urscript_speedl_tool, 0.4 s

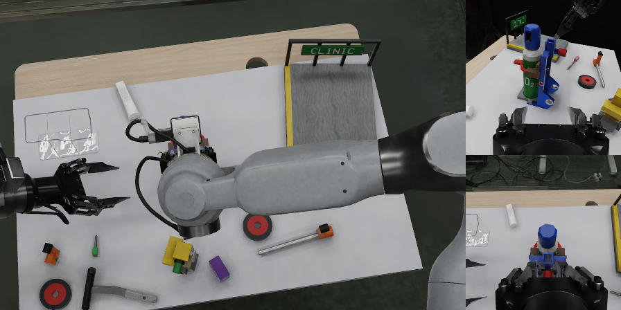R -83 1069 403, -11 86 50, 99 3 16, 31. L -214 1144 369, 78 55 28, 38 -8 -92, 64. Camera 1270, 0 94 35, 100 0 0

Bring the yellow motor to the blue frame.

speedl(in_tool([-0.046, 0.079, -0.008, 0.44, 0.04, -0.52]), a=5) # right
rq_move(166) # right
speedl(in_tool([0.039, 0.074, 0.047, 0.37, -0.25, -0.52]), a=5) # left
rq_move(46) # left
